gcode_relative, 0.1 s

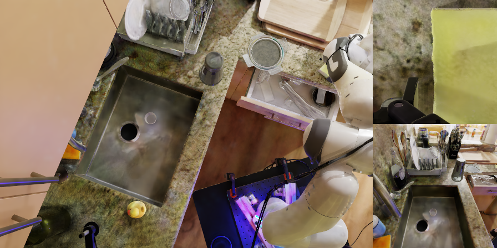R 500 -430 178, 0 0 -100, -48 88 0, 89. Camera 274 299 1387, 16 -4 -99, -28 -96 0

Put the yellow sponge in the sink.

G91 G1 X0.0 Y0.0 Z0.0 A0.0 B0.0 C0.0 S84.5
